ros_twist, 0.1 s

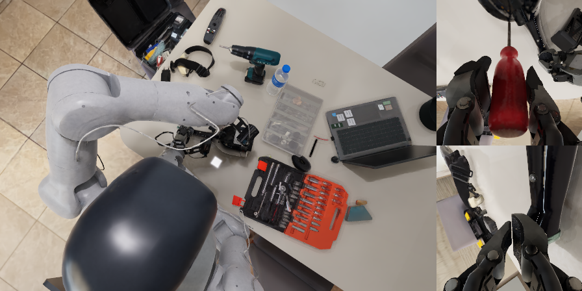R 344 191 48, 80 25 -54, -52 -15 -84, 0. L 394 60 221, 9 4 -99, -99 14 -8, 32. Camera 199 -61 1086, 14 10 -99, 56 -83 0

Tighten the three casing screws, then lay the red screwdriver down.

right_twist: {linear: {x: 0.000, y: 0.000, z: -0.006}, angular: {x: 0.00, y: 0.00, z: 0.00}}
right_gripper: {position: 0.000}
left_twist: {linear: {x: -0.016, y: 0.008, z: -0.007}, angular: {x: 0.06, y: -0.03, z: -0.47}}
left_gripper: {position: 0.000}
